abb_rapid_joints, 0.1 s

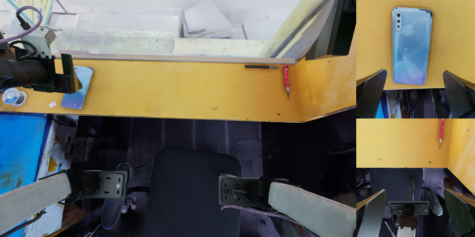R joints -10 86 110 -88 -6 -9, 278 -286 298, 44 4 -90, 2 -100 -3, 87. L joints 20 81 52 -32 12 22, 300 341 83, 52 -2 -86, -8 -100 -3, 87. Camera 92 -24 557, 22 3 -97, 4 -100 -2
T_ROB_R: MoveAbsJ [-10.2,86.4,109.6,-87.5,-6.4,-9.2], vmax, fine, tool0;
T_ROB_R: g_MoveTo 87.0;
T_ROB_L: MoveAbsJ [20.4,81.2,52.1,-31.6,11.6,22.5], vmax, fine, tool0;
T_ROB_L: g_MoveTo 87.0;

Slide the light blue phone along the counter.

T_ROB_L: MoveAbsJ [21.5,83.8,49.5,-23.8,14.2,25.1], vmax, fine, tool0;
